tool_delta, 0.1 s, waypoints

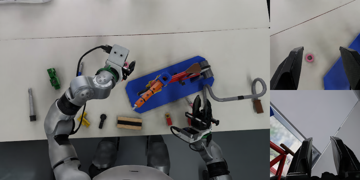R 189 661 67, -13 -67 73, 64 -62 -45, 23. L -37 722 210, 39 67 64, 89 -8 -46, 48. Camera 862, -1 99 15, 100 1 0

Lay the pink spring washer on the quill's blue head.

R499500500500499500501 L464489534525497483501
